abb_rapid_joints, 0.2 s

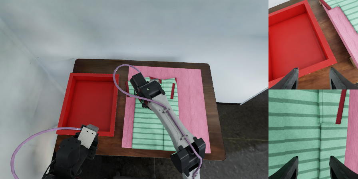R joints 33 128 128 -85 25 28, 412 -65 183, 30 -32 -90, 2 -94 34, 40. L joints -11 37 47 -51 0 10, 220 209 244, 75 -14 -65, -29 -95 -14, 39. Camera 101 24 951, 43 3 -90, 7 -100 0
T_ROB_R: MoveAbsJ [33.3,127.9,128.1,-85.5,25.4,28.0], vmax, fine, tool0;
T_ROB_R: g_MoveTo 39.7;
T_ROB_L: MoveAbsJ [-10.8,36.7,47.2,-50.7,0.1,10.2], vmax, fine, tool0;
T_ROB_L: g_MoveTo 39.4;

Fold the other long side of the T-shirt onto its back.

T_ROB_R: MoveAbsJ [32.6,125.3,125.8,-78.1,13.4,30.8], vmax, fine, tool0;
T_ROB_R: g_MoveTo 40.1;
T_ROB_L: g_MoveTo 40.4;
